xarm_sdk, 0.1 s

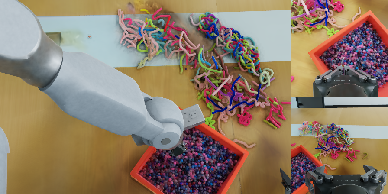R 293 -342 169, 77 22 -60, 26 -97 -2, 102. L 343 -54 65, 11 -22 -97, -90 -44 0, 6. Camera 114 15 1009, 35 3 -94, 10 -100 0
right.set_servo_cartesian([292.6, -341.5, 169.4, -177.8, -53.3, 13.0])
right.set_gripper_position(850)
left.set_servo_cartesian([343.0, -54.3, 65.4, -179.9, -14.3, -64.2])
left.set_gripper_position(46)

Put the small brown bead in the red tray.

left.set_servo_cartesian([337.0, -55.5, 62.2, -180.0, -14.2, -64.3])
left.set_gripper_position(0)
